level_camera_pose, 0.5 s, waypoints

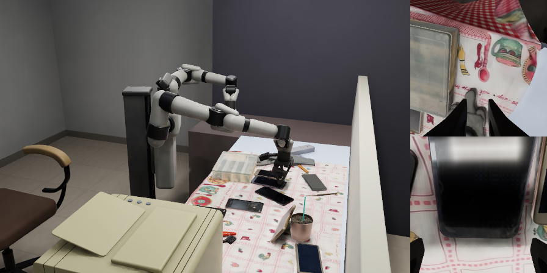R 352 785 1603, 1 100 0, 41 0 91, 88. L 130 660 1970, -2 98 -21, 10 21 97, 17. Base. Camera 829, 0 34 94, 100 0 0
R588696651501600500541500591088 L533665742498598479510521597017 B500500500

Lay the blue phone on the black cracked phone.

R588698651501600500541499591090 L533665743498598479510521597018
